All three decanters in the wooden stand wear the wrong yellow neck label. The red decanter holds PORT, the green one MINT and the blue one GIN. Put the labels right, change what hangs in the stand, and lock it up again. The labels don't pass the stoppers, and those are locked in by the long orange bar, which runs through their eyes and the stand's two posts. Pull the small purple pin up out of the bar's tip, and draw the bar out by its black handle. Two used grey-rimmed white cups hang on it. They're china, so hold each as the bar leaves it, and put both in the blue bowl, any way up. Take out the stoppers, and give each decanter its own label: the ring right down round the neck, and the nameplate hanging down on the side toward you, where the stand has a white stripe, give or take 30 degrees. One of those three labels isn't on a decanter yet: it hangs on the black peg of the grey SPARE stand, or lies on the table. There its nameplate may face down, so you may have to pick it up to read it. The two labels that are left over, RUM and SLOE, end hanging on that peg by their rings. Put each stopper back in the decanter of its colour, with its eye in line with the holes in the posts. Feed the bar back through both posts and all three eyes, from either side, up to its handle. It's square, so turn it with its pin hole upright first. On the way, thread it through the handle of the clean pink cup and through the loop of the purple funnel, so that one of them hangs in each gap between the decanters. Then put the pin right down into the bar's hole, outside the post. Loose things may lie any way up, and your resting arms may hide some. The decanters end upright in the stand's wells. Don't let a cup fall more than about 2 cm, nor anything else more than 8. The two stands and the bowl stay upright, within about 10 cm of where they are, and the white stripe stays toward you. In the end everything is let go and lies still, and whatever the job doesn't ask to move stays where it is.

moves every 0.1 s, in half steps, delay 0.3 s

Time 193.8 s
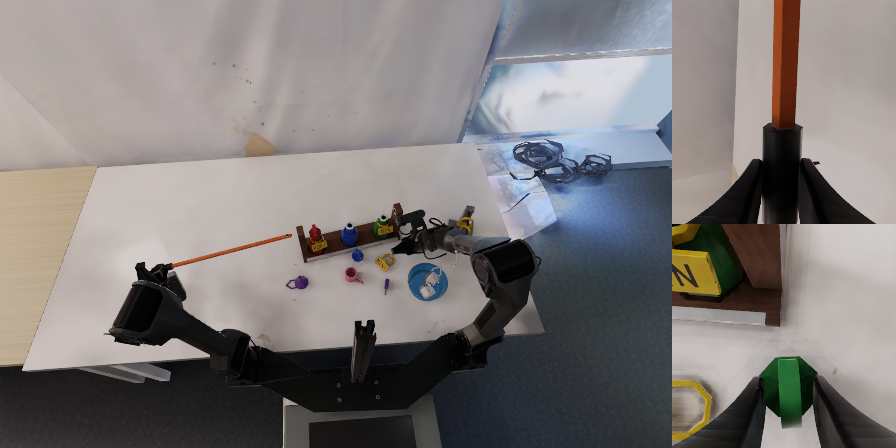C559 R555747381482593533589502545028 L369731351490545589514589457020

hold
R500488494
R503476488
R505466484
R508460481
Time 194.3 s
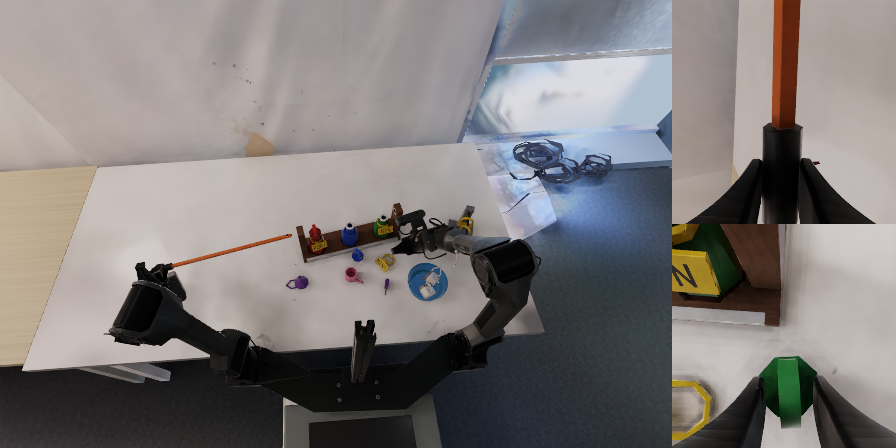C559 R555747381482593533589502545028 L369731351490545589514589457020

R503460482
R499460484500500500500
R478462498504504500500
R457460513506508502500
R440464525510510503529
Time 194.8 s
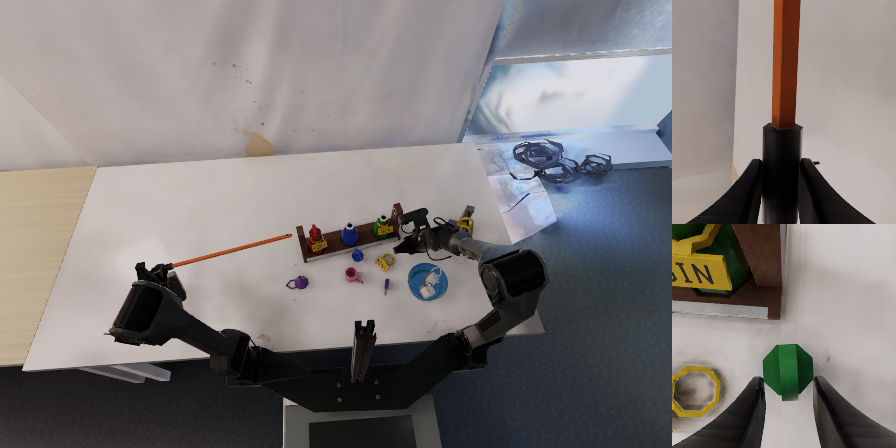C559 R556741379482592533589501545028 L369731351490545589514589457020

R439470531510510505529
R448482528508508505517
R458488525506508502500
R473490516504504500500
R479490514504504500500
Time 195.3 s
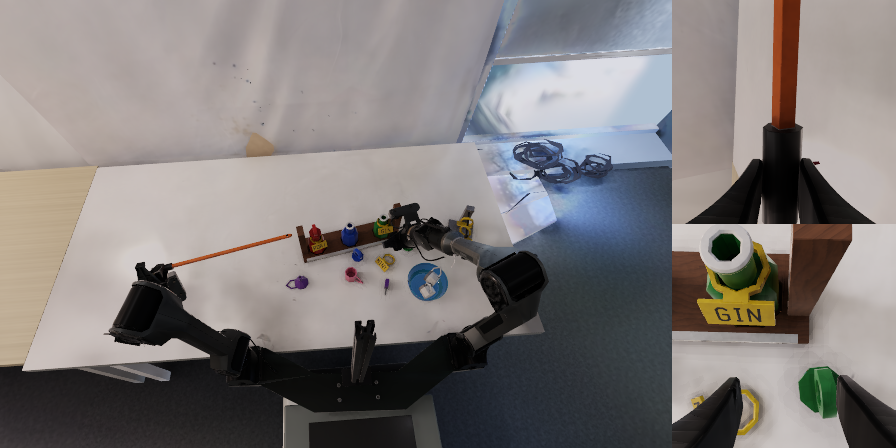C559 R547735381482590539591501540056 L369731351490545589514589457020

R479490512502504500500
R479490514
R481490513502504500500
R483490513
R483490511504502500500
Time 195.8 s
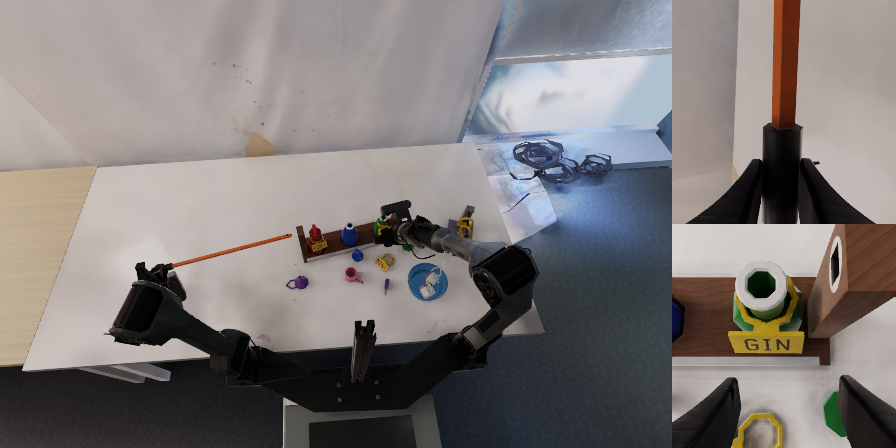C559 R542735384482589541593501538057 L369731351490545589514589457020

R483490513
R487492509
R491492507
R496492506
R498492506
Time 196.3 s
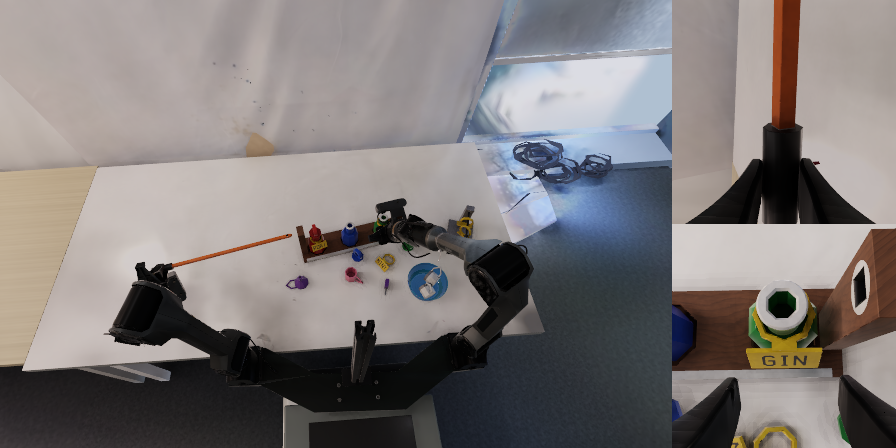C559 R539734386483589543593501537057 L369731351490545589514589457020

R500492506
R500492504
R500494504
R500496502
hold
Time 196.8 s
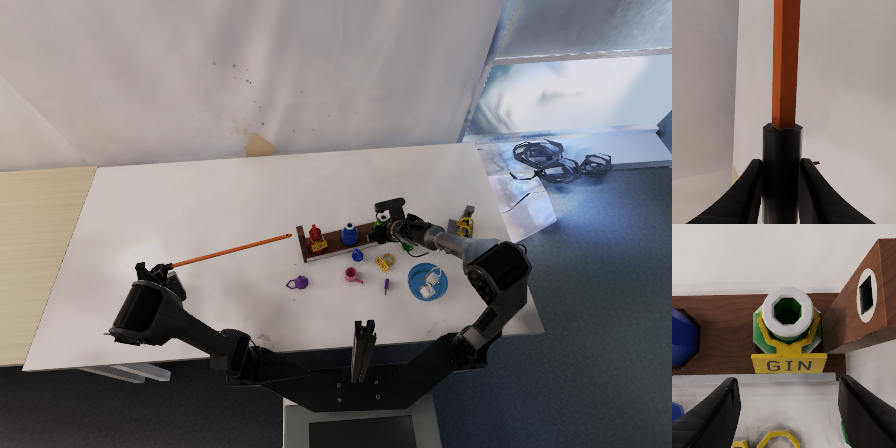C559 R538734386483589543593500537057 L369731351490545589514589457020

hold
hold
R497514508500502500500
R493530517
R490542525498502500500
R488544529
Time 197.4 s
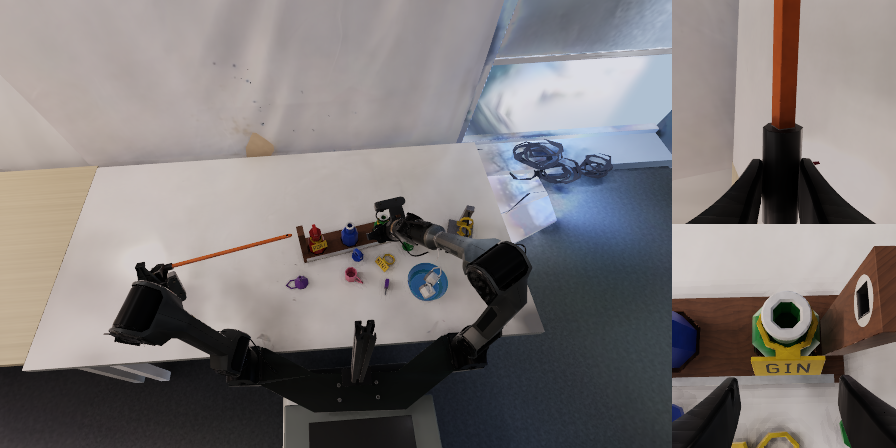C559 R538733386483589543593500536057 L369731351490545589514589457020

R488526521
R493512514
R497500508502502504495
R500498506502502504495
R500498506502502502491
